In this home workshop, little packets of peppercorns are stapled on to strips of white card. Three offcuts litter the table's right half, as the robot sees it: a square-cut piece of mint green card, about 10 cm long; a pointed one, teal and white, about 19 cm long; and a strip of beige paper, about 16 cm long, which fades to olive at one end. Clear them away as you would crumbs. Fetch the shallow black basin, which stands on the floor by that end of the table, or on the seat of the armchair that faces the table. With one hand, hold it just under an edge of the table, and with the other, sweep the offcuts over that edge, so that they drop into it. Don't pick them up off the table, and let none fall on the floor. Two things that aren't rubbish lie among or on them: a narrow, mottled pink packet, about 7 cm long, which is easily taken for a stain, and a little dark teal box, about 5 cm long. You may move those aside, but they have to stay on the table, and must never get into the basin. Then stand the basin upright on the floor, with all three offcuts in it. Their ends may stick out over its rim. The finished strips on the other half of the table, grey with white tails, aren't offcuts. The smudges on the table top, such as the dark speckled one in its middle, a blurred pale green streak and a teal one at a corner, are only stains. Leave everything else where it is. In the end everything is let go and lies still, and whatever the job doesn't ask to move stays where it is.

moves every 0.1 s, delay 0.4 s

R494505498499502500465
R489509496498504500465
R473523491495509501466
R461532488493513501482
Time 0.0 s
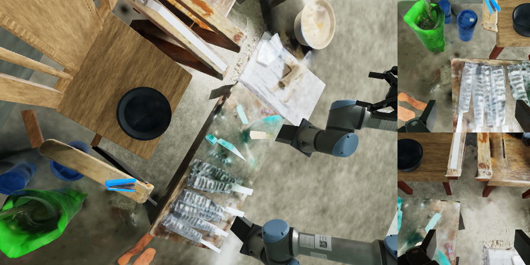C616 R678604253457587524548499588088 L591609095460588526551498586088

R447545483491518502500
R441549482490521502500
R438553480489522502500
R438553480489522502500
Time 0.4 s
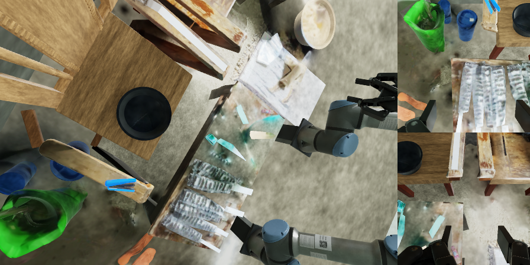C616 R670611251459588524556504583052 L591609095460588526551498586088

R438553479489522502500
R438553480489522502500
R438553480489522502500
R437552479489521502500
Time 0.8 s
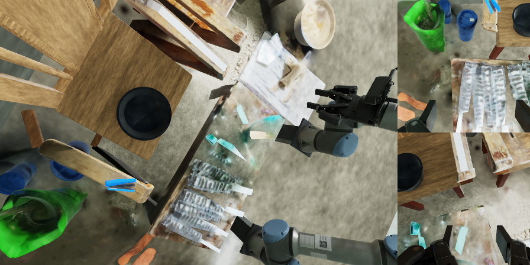C616 R649629244462590522575516564052 L591609095460588526551498586088

R437552479489521502500
R437552479489521502500
R438552479489522502500
R437552479489522502500
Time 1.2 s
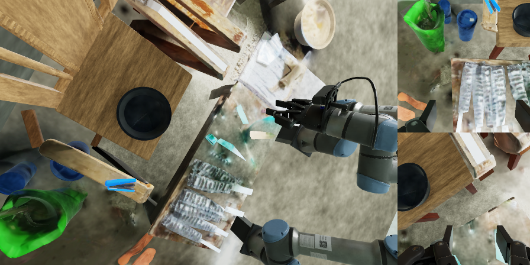C616 R626648237466592520589525538052 L591609095460588526551498586088

R437552479489522503500
R437553479489522503500
R439553480489521502500
R440553481489521502500
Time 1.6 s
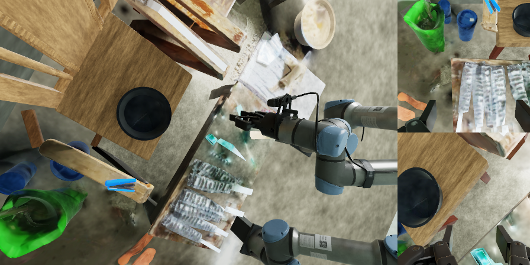C616 R604666229468593516595531509052 L591609095460588526551498586088

R449553486491516501500
R457553489494513501500
R471551497497506500500
R478548501499503501500
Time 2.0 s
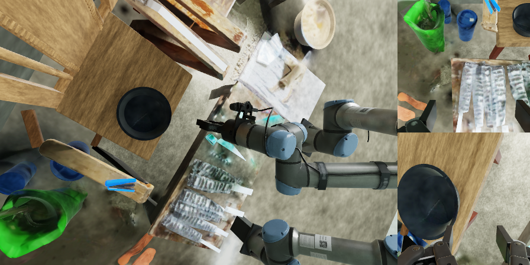C616 R582685222469594512592533479052 L591609095460588526551498586088

R488535503
R492524502
R497510501
R498505501
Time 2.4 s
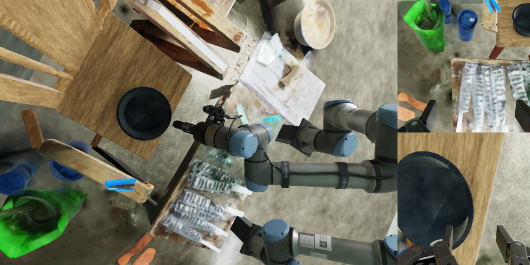C616 R569703220469595510589532467052 L591609095460588526551498586088

hold
hold
hold
hold
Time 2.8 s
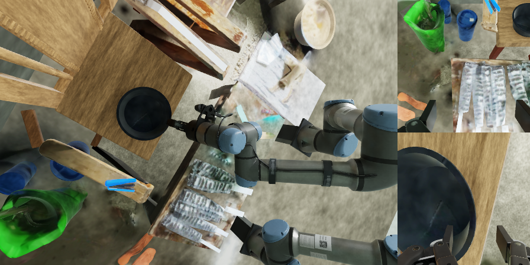C616 R567709221469594510589533467052 L591609095460588526551498586088

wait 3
R498507501
R497514502
R494523503
R492527504
R491527504
R492523503
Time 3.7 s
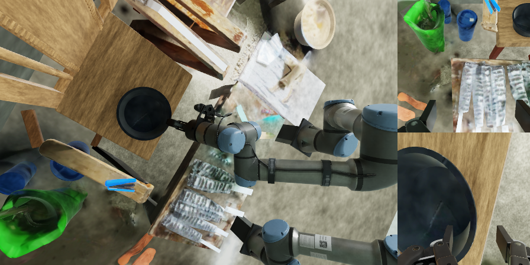C616 R567711221469595510589533468052 L591609095460588526551498586088

R495516502
R497511501
R499505501500500499460
R499501500500500500460
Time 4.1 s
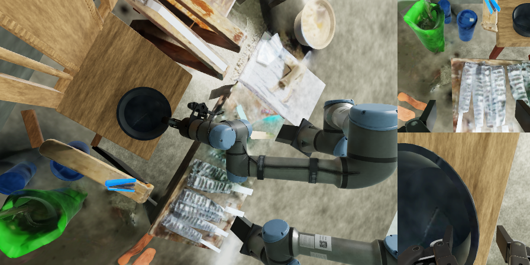C616 R564720222469595510589533468052 L591609095460588526551498586088

R499499500500500500460
R500500500500500500465
R500500500501500500481
R500500500501500500488
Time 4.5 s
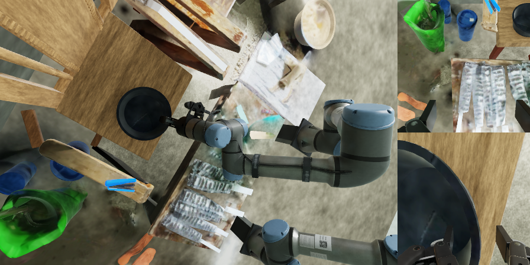C616 R563723223470595510589532468035 L591609095460588526551498586088

R500500500500500500488
R500500499500500500488
hold
hold
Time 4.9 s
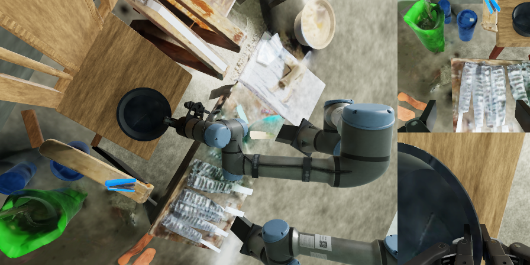C616 R563723223469595511589533468012 L591609095460588526551498586088

hold
hold
hold
hold
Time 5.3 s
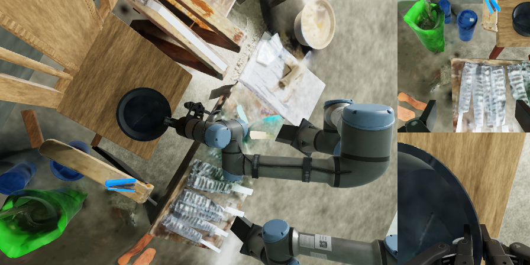C616 R563723223469594511589533468012 L591609095460588526551498586088

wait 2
R501494499
R501488498
R504473495
R507462492
R522454484
R534453477501500502490
R544452472
R546451471501500503490
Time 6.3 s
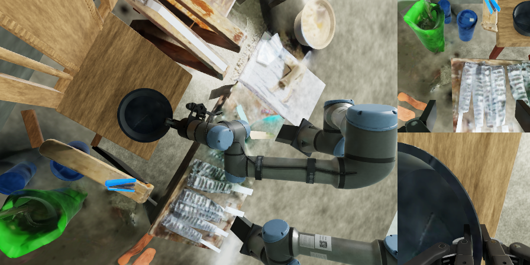C616 R565716221470595511589532468012 L591609095460588526551498586088

R548453471
R549455472501500503490
R551460478501499502490
R554465484501497502490
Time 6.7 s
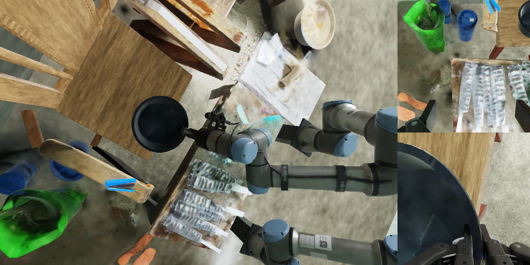C616 R578700212468594511588534468012 L591609095460588526551498586088

R559475493501495501490
R562481499500493502490
R566489508500492501490 L505505507500499499460
R568493512500491501490 L509509514499499499460
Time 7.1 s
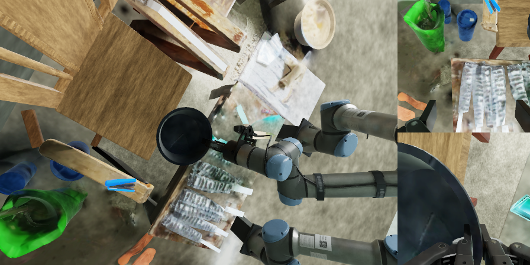C616 R597686204466593512588536470012 L591609095460588526551498586088

R569497516500490500490 L522521531499498497460
R570498517500489501490 L530528542498497496472
R568498520500489501490 L538536553498495494489
R567499523500490501490 L538536555498495495500
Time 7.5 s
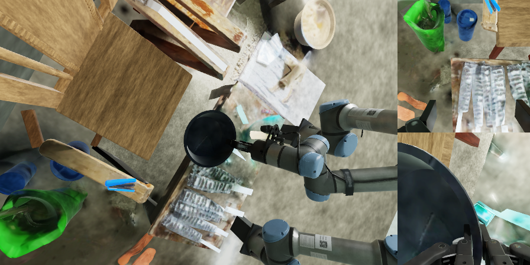C616 R621681205464593509590537478012 L592611097460588525550498587071

R562500530500491500490 L539538556498495495500
R561501534500490500490 L539538557498496495500
R557502542500490500490 L539538557498496494500
R554503546500490500490 L539538557498496494500
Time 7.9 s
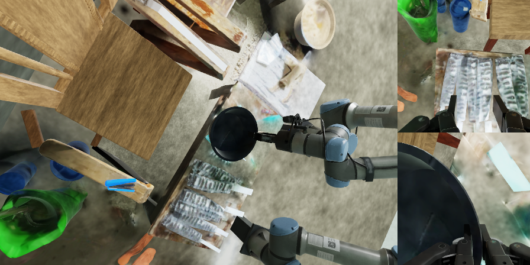C616 R646681212463593504592538490012 L604622114464591521545497589044

R551504551500491500490 L539538556498495494500
R551504551500491500490 L539538555498495494500
R551504552500491501490 L539538555498495494500
R551504552500490501490 L540538556498495494500
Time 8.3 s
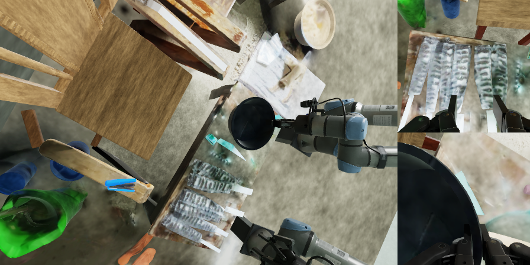C616 R667682226463593500593537501012 L618635134470594517540496591044

R550504553500490500490 L539537557498495495500
R550504553500491500490 L539537557498496495500
R550504553500491500490 L539537556498496495500
R551504553500491501490 L539537556498496494500
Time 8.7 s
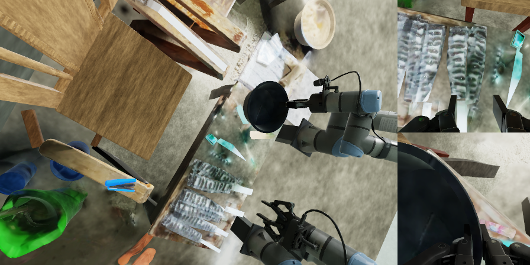C616 R686684244463593495592538512012 L632649154476596513534496594044

R548505552500490500490 L539536556498495495500
R547508550500491500490 L539537557498495495500
R538517540500493500490 L539537557498495495500
R531525533500495501490 L539537557498495494500
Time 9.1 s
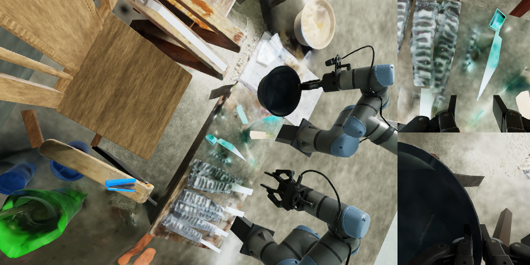C616 R704685263464593491590537523012 L646663174482598509529497596044

R518540519500497500490 L540537557498495494500
R510548512 L540537557498496494500
R503557503 L539537557498496494500
R502558501 L539537557498496494500
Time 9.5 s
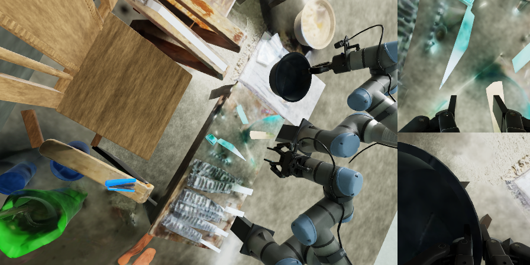C616 R718691278465593487587538531012 L660676195488599505522498597044

R501554500 L538536553498495495500
R501548500 L536534550498496495500
R500534500 L526525537498497497500
R500523500 L518517526499498497500
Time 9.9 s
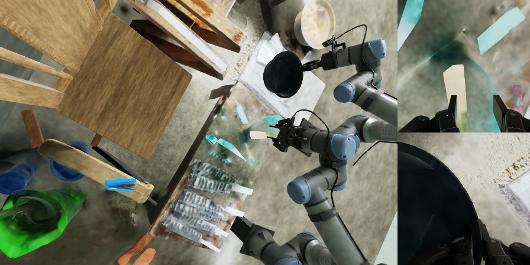C616 R721709281465593487587537532012 L674689215495600502517499599044

R500510500 L509508511
R500504500 L504503504
hold
hold
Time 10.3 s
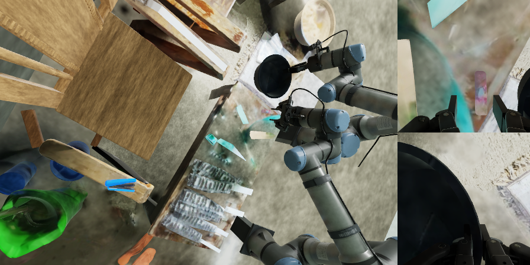C616 R721723281465593487587537532012 L684699229500600500513500599044

hold
L500507501
L501514501
L501522501
L501525500
L501520500
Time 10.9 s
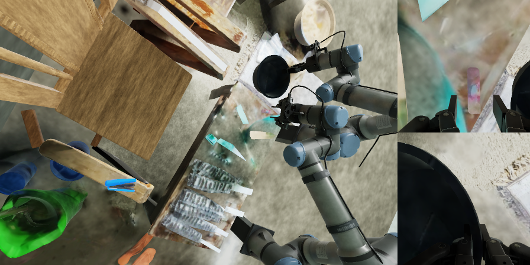C616 R721724281465593487587537532012 L685700231501600500512500599044

L501513499
L501506499
L500504499
L500503500
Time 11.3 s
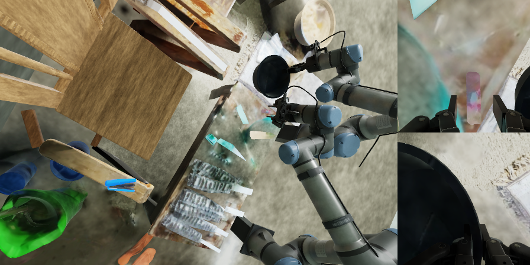C616 R721724281465593487587537532012 L685708231500600500512500599044

L500503500
L500503500
L500503499
L500504499
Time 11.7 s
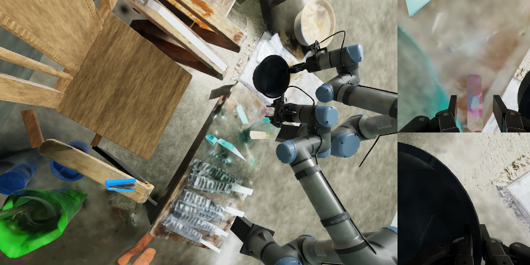C616 R721724281465593487587537532012 L685709231500600501512499599044

L500504499
L500504499
L501504499
L501504499
L500504499
L500504499
L500504499
L501504499
L501504499
L500504499
L500504499
L500504499
L501504499
L501504499
L500500499
L500495499
L500496499499500500460
L500496500500500500460
L500499501500500501460
L500499500500500500472
L500499500500500500484
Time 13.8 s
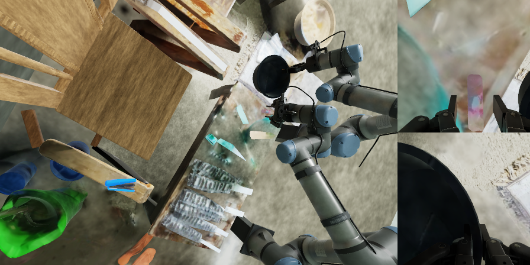C616 R721724281465593487587537532012 L685708231501600500512500599043

L500500500500500500484
L500500500500500500484
hold
hold
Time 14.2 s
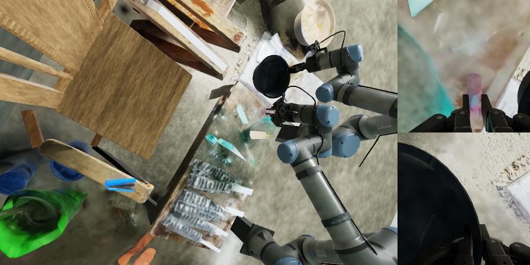C616 R721724281465593487587537532012 L685708231501600500512500599016

hold
hold
hold
hold
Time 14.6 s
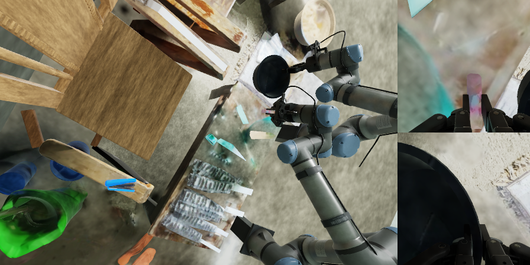C616 R721724281465593487587537532012 L685708231501600500512500599016

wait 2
L499494499
L499487498
L496480486500506500490
L493477477500512501490
L487483455500525501490
L484490443500533500490
L481496433500539500490
L481496434500539500490
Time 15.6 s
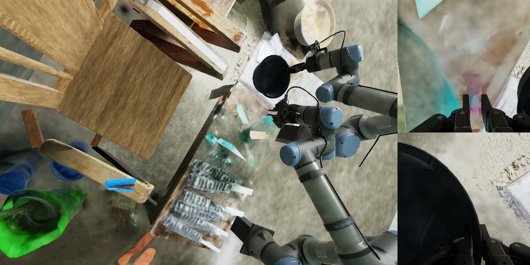C616 R721724281465593487587537532012 L684702227500600500519500598016

L481498434500539500490
L481499434500539500490
L482501434500539500490
L482503434500540500490
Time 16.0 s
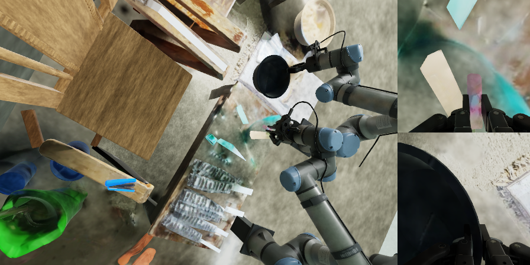C616 R721724281465593487587537532012 L678700205500600500559500581016

R499500498 L482505438500537500490
R497500495 L484506443500534500490
R492500487 L490511463500520500490
R488501481 L494514481500509500490
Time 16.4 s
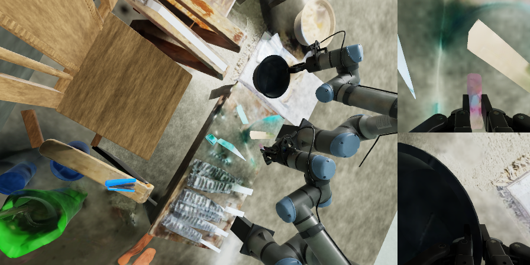C616 R721724281465593487587537532012 L672700181500600499590500543016

R483501474501501499490 L498517495
R481501471 L499515496
R480500468 L499511498
R480501468500501499490 L499508498
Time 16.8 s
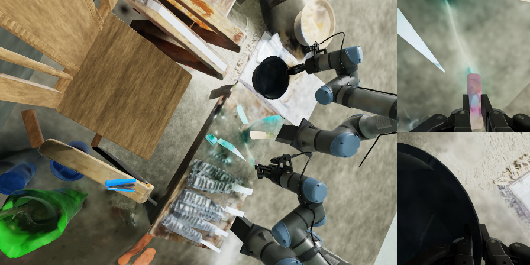C616 R718724278465593487587537532012 L668703166500600500599500514016

R482501471 L499504499
R484501475500501498490 L500502499
R490500483 L500501500500500500528
R493500488 L500501500500500500528
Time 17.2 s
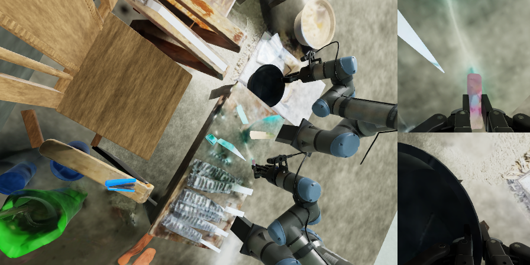C616 R711724267466593488588536532012 L667707165500600500599500514016

R497500495 L500501500500500500528
R499500498 L500500500500500499519
L500500500500500499506
hold
